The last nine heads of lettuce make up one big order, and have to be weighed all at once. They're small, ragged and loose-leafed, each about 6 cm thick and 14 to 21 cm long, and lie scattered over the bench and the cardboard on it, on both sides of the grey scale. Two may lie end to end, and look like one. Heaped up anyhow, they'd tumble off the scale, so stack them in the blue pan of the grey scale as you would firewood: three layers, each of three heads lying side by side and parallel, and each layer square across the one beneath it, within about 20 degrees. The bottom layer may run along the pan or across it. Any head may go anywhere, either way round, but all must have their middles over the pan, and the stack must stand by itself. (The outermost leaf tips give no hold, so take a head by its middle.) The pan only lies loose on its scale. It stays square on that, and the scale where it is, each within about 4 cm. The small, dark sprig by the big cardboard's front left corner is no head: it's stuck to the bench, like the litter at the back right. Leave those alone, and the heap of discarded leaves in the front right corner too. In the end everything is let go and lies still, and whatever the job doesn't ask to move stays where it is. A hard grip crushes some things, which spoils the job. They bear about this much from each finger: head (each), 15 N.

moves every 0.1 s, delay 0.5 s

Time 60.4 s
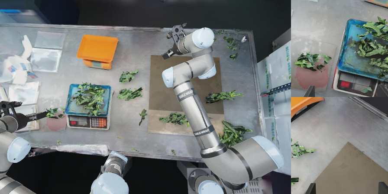C575 R533693366470588537582503558087 L349691277494593537599500516088

R592492441497518499500
R626492406496527498500
R598495423497521499500
R616498394496527498500
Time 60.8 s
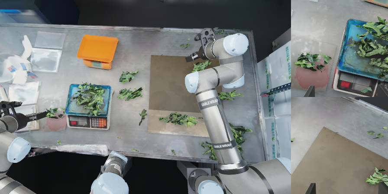C575 R566688355479589540592503540087 L349691277494593537599500516088

R586500417497521499500
R596505393497526499500
R571505418498520499500
R576509399497523499500
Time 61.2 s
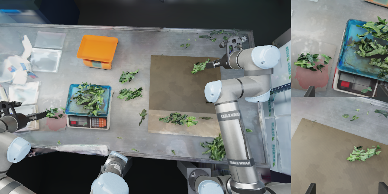C575 R593686339488590541597503523087 L349691277494593537599500516088

R574513390497525499500
R558512410497520499500
R552514409497520499500
R542514420498517499500
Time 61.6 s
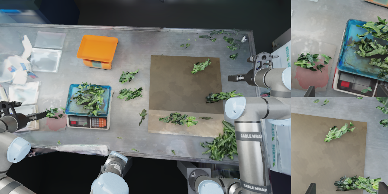C575 R616685317497591541600502503087 L349691277494593537599500516088

R532512435498514500500
R521509454499510500500
R513506472499506500500
R506504485499503500500
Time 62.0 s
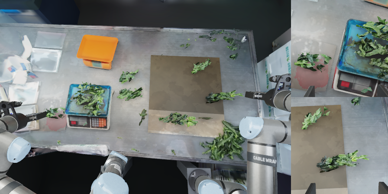C575 R632687297504592539599501487087 L349691277494593537599500516088

R503502493
R502502497
R501501499
hold
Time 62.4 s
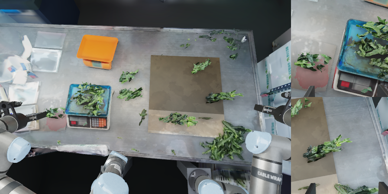C575 R641690280510593537597500474087 L349691277494593537599500516088

L503502504500502500500
L510509515498508501500
L523520531496516502500
L540534550493527504500
